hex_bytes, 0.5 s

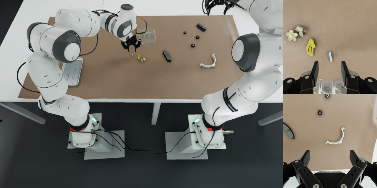R 418 650 819, 6 100 -6, 100 -6 -4, 87. L -84 920 799, 1 100 0, -100 1 -8, 44. Camera 987, -2 90 43, 100 2 0

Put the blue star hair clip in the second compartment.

8008008008008008000007F77FA7FE7FF8008077FB
